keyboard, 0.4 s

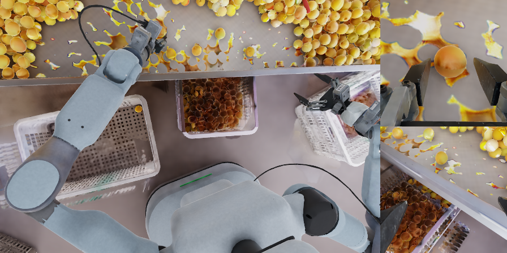R 521 787 143, -54 59 60, 73 -3 68, 101. L 19 891 334, 35 71 61, 87 0 -50, 49. Camera 1318, 15 99 -1, 99 -15 0

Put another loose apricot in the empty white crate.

L> d2 f7 w3 x6
